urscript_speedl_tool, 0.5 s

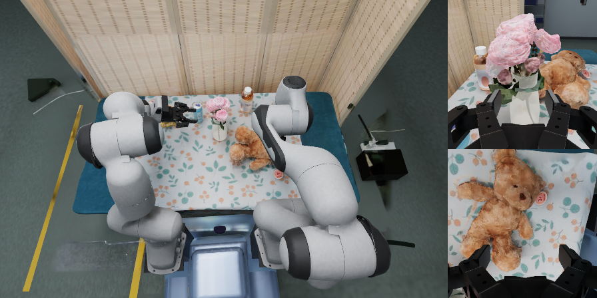R 204 893 540, 0 100 2, 5 2 -100, 85. L -158 982 716, 94 31 16, 16 1 -99, 55. Camera 1200, -1 88 48, 100 1 0

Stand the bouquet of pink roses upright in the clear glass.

speedl(in_tool([0.000, 0.000, 0.000, 0.00, 0.00, 0.00]), a=5) # right
rq_move(0) # right
speedl(in_tool([0.003, 0.001, -0.028, 0.00, 0.00, 0.00]), a=5) # left
rq_move(89) # left
